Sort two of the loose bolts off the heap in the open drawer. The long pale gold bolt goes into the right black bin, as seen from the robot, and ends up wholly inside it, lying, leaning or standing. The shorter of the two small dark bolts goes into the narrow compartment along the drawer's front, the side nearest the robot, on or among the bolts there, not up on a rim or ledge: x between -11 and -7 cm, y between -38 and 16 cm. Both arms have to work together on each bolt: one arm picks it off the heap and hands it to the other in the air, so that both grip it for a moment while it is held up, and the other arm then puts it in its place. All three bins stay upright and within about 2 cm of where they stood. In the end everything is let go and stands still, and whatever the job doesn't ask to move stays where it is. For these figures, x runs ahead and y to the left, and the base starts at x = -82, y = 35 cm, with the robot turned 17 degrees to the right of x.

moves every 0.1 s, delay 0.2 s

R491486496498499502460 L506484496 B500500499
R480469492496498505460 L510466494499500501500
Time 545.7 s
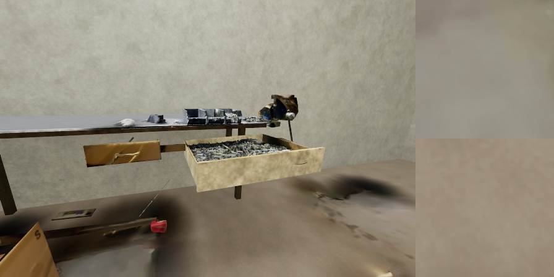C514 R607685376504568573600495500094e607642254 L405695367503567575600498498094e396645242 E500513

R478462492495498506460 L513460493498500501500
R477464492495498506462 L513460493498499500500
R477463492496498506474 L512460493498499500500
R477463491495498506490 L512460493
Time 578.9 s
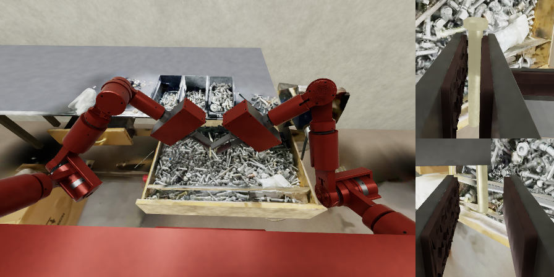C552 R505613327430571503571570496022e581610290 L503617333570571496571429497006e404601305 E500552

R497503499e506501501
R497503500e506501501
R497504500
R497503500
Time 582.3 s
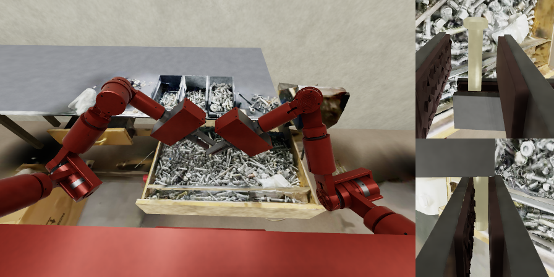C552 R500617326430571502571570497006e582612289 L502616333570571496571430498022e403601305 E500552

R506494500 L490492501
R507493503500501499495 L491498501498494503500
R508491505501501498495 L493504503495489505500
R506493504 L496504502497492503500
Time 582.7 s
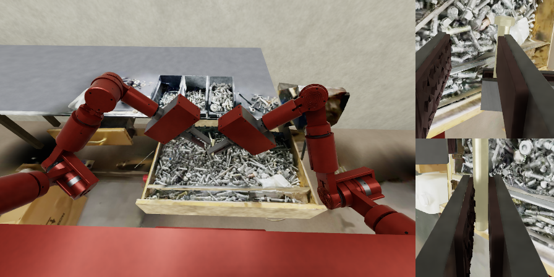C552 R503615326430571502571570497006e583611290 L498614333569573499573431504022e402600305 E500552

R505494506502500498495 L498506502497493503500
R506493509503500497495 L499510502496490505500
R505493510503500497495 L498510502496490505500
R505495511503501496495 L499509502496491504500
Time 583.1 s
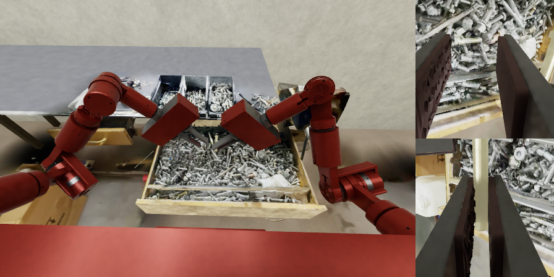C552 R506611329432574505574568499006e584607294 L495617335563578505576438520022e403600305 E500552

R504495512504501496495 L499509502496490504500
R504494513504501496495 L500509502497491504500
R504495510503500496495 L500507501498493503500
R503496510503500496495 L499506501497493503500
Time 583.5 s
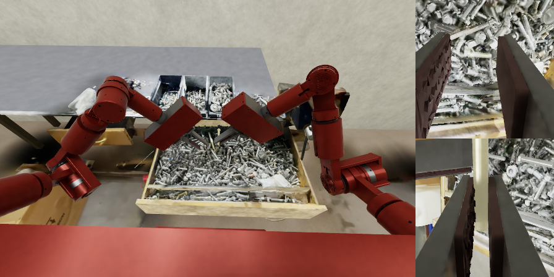C552 R507609334436577509577564501006e584603297 L495620336558581509575443532022e405601305 E500552

R503495512504501496495e493491505 L499507502497492503500
R504495513504501496495e492491504 L499508502497492504500
R503495511503501496495 L499508501497493504500
R503495512503501496495 L500507501497492503500
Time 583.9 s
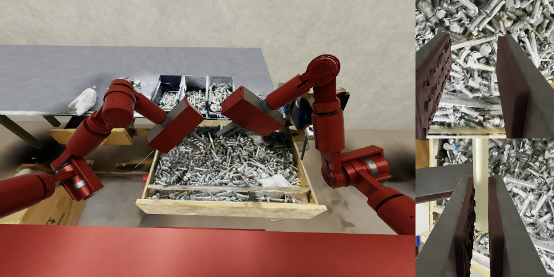C552 R510608339442580514581558503006e583599300 L495624337552585512574449545022e408601305 E500552

R503495513504500496495 L500508502496491503500
R503495513504500495495 L499508502496492504500
R503495512504501495495 L499507501497493504500
R503495512504501496495e492493502 L500507501497492503500
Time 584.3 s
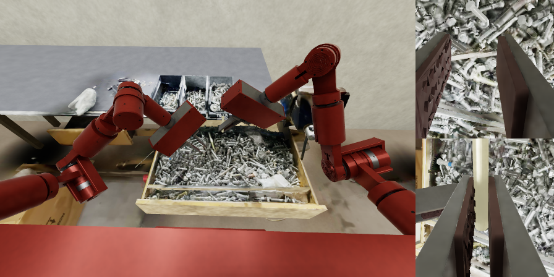C552 R511606344447583518585553505006e582595302 L494627337546588513570455555022e411601305 E500552

R504495513504501496495e491493501 L500508501497492503500
R503495512504501496495 L499508502497492504500
R503495512504500496495 L499507502497492504500
R503495512503500496495 L499507501497492503500
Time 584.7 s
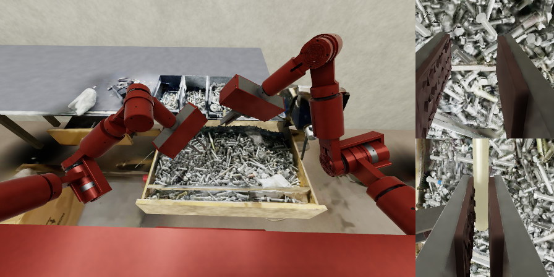C552 R513604349453585524588547506006e579591304 L494631338540591514565461565022e415601304 E500552

R503495513503501496495 L499508501496492503500
R503495513504501495495 L500508502496492504500
R502496511504501496495 L500507501497492504500
R501497511503501497495 L500507501497492503500
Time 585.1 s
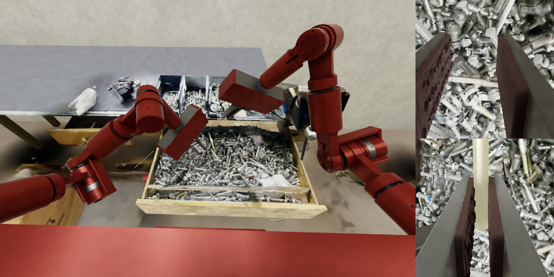C552 R514602355459587529591540509006e574588304 L494635339532594514558469576022e419600304 E500552

R501497513503500496495 L499508501497492503500e504495503
R500497513503501496495 L499508502497492504500e505493503
R500498511503501497495 L499507502497493504500
R500499512503501497495 L499506501497492503500
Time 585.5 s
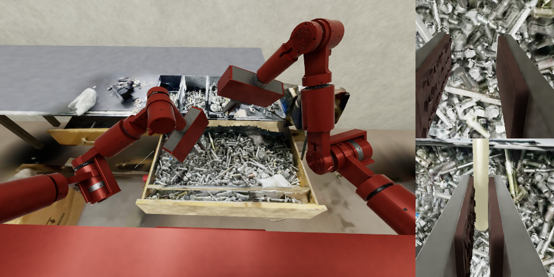C552 R515601360464587533593535509006e567587302 L493638339526596513550475583022e422599304 E500552

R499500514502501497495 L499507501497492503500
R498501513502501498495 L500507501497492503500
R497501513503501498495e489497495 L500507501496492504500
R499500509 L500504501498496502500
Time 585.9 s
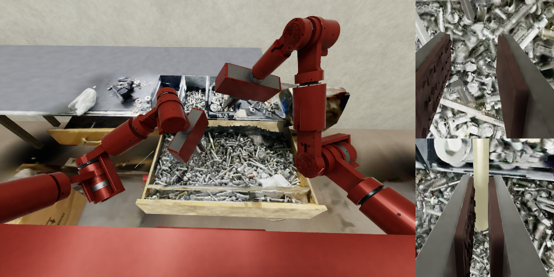C552 R514601365468587537595531510006e560585299 L493641340520597512541481589022e425598304 E500552

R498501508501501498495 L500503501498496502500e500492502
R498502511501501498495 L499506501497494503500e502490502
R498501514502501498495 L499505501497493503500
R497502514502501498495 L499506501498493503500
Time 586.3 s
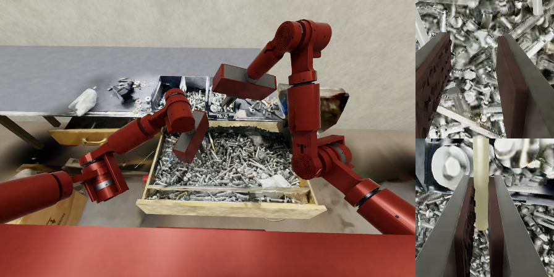C552 R514603371471587540596527509006e558584298 L492644341514599509533487593022e428595304 E500552

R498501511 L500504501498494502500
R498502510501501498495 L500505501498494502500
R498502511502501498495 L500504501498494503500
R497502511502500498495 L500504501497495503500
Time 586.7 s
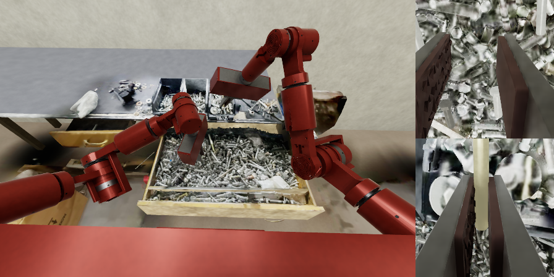C552 R516604376473587542596525509006e560582299 L494647342510599508526490596022e432593305 E500552

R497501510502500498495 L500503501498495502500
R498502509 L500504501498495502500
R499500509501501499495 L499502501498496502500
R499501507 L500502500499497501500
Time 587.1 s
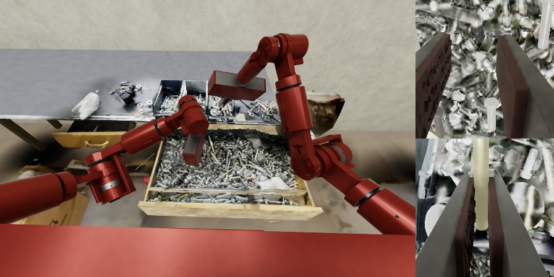C553 R511614378476586545597523508006e555588297 L490657341506600505519494598022e430598303 E500552

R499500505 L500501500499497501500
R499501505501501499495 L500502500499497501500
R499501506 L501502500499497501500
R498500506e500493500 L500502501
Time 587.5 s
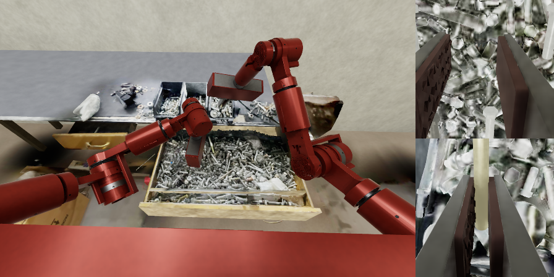C552 R509613382477586546597522508006e555584298 L489656342504600503514496599022e431594303 E500552

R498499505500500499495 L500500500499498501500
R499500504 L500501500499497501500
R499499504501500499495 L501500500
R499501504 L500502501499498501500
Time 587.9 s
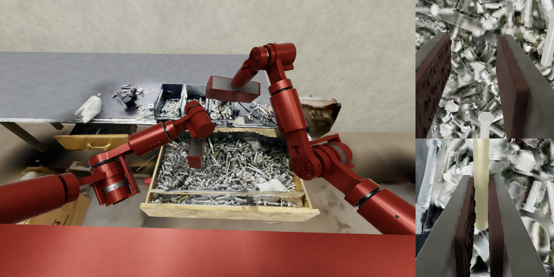C552 R511612386478586546598520508006e557580300 L491655344502600502510497599022e435590304 E500551

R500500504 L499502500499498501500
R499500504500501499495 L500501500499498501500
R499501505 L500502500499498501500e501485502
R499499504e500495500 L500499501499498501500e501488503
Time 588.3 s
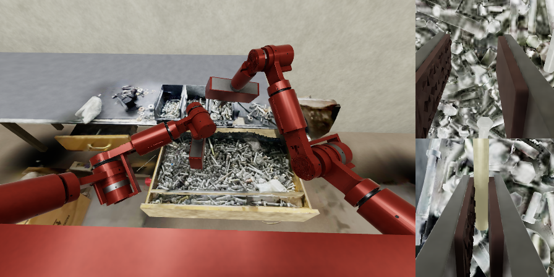C552 R510614388479586547598519508006e557580300 L491658344501600501507499600022e436588305 E500552

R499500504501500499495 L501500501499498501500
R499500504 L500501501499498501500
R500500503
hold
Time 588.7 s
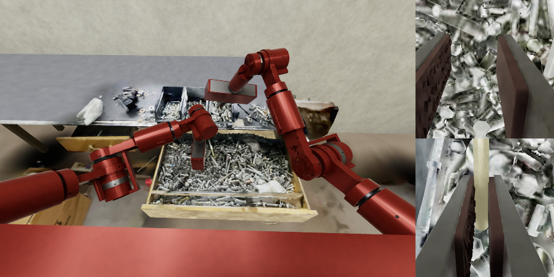C552 R510621386480585548598518508006e557584297 L490666342499600499504501600022e436590304 E500551

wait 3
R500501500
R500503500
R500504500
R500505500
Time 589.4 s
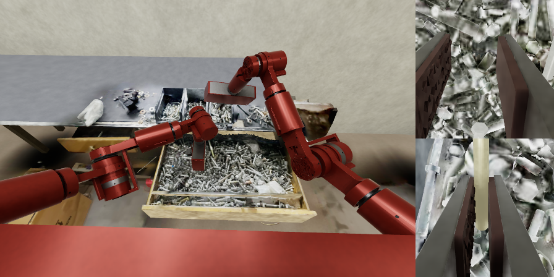C552 R510623385481585549598518507006e556586295 L490668340499600499504501600022e436591302 E500551

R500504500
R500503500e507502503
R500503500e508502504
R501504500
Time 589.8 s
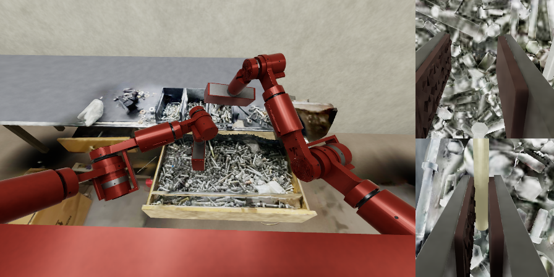C552 R509625385480585548598518508006e557587295 L490668340499600499504501600022e436591302 E500551

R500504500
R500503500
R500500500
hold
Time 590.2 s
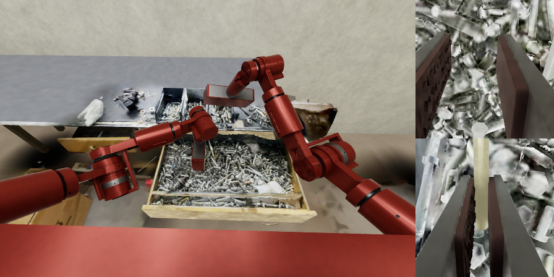C552 R509626385480585549598518508006e558587295 L490668340499600499504501600022e436591302 E500551

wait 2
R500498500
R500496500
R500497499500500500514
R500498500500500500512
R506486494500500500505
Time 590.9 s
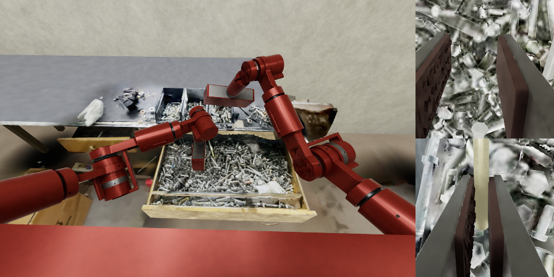C552 R509626385480585549598518508015e558587296 L490668340499600499504501600022e436591302 E500551

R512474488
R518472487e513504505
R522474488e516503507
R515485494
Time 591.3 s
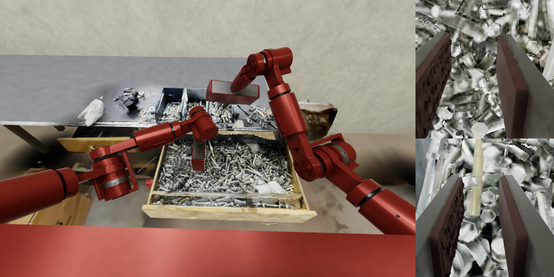C552 R514618381480585548598518508017e560588296 L490668340499600499504501600022e436591302 E500552

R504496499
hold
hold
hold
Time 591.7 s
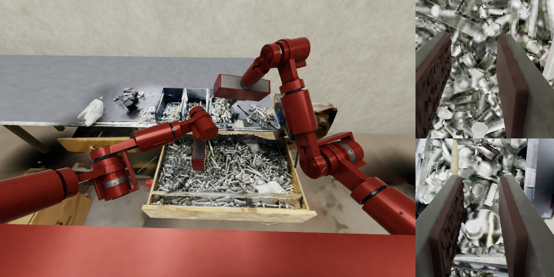C552 R518614380481585549598518507017e563588297 L491668340500600499505501600022e434591303 E500552

L494500500
L488499500
L485500499500502500500
L484501499e491518492
L485500500e494519490
L487501499500501500500
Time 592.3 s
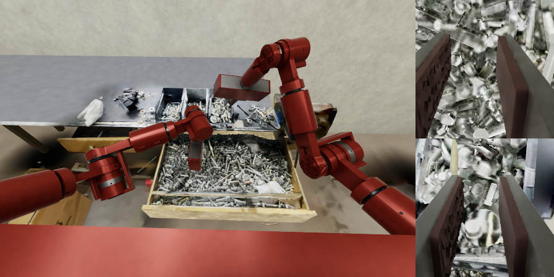C552 R518614380481585549598518507017e563588297 L485668340500600500506500600022e431594302 E500552

L488500499
L491500500
L492500500500501500500
L491500500
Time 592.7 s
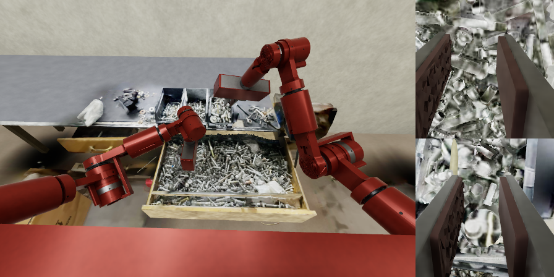C552 R518614380481585549598518507017e563588297 L481667340500600500507500600022e428599301 E500551

L490500500e496508495
L492500499500501500500e497508495
L493500499
L493500500
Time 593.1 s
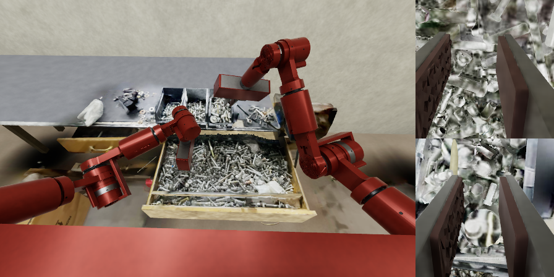C552 R518614380481585549598518507017e563588297 L477668340500600500508500600022e425601300 E500551

L493500500500501500500
L495500500
L495500500
L495500500
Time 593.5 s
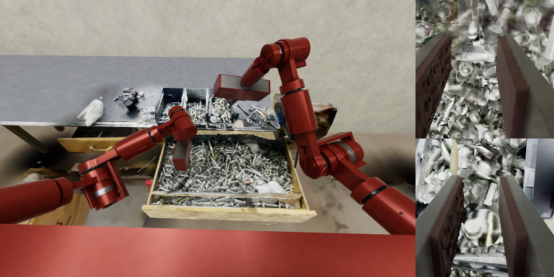C552 R518614380481585549598518507017e563588297 L476667340500600500510500600022e423602300 E500552

L495500500
L496499499500501500500
L495499499
L495500500
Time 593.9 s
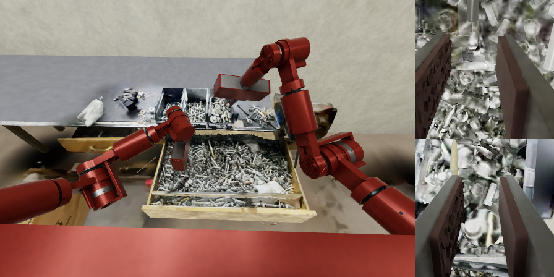C552 R518614380481585549598518507017e563588297 L474667340501600500510500599022e422603300 E500552

L495500500
L496500500500501500500
L496500500
L496499500
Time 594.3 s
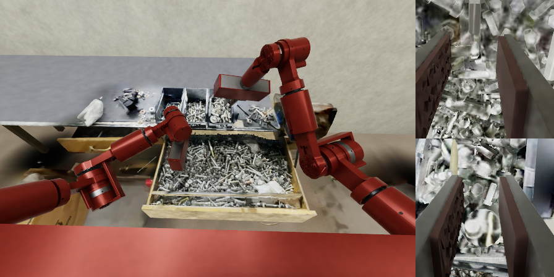C552 R518614380481585549598518507017e563588297 L472667340501600500511500599022e420604300 E500552

L497500500
hold
hold
hold
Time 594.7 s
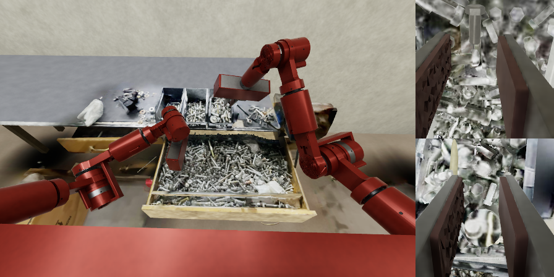C552 R518614380481585549598518507017e563588297 L471668340500600500512500599022e419604299 E500552

L500501500
L500503500
L500504500500499501500
L500504500
L501504500500498500500
L500504500
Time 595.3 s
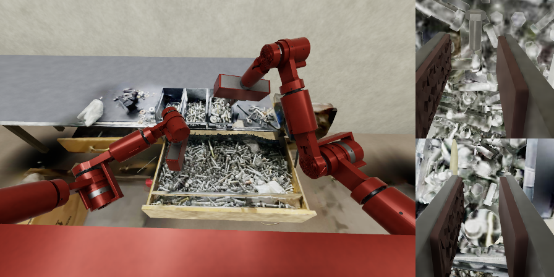C552 R518614380481585549598518507017e563588297 L470669340500600500511500599022e419604299 E500552

L500504500
L500504500
L500504499
L500504500
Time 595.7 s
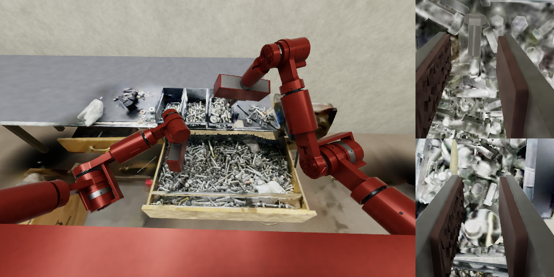C552 R518614380481585549598518507017e563588297 L470671340500600500509500600022e419605299 E500552

L500504500
L500504500
L500504500
L500503500
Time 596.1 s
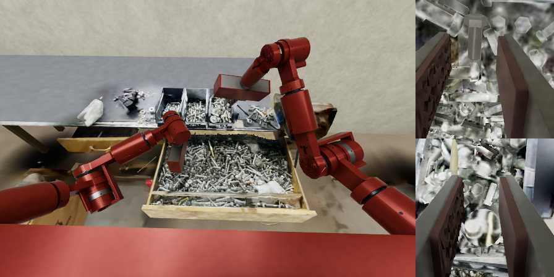C552 R518614380481585549598518507017e563588297 L470673340500600500509500600022e419605298 E500552

L500503500
L500503500
L500500500
L500500500
